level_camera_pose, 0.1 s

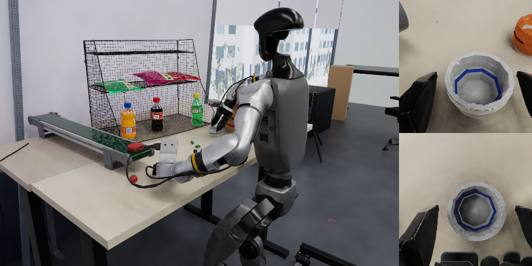R 75 403 1290, -50 85 -16, -27 2 96, 70. L -86 415 897, -2 35 94, 100 0 2, 69. Camera 443, 0 32 95, 100 -1 0
R519601573450585484473502596070 L478604474498535594600500502069

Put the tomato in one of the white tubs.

R519599573450585484473502596070 L478602473498535594600500502070
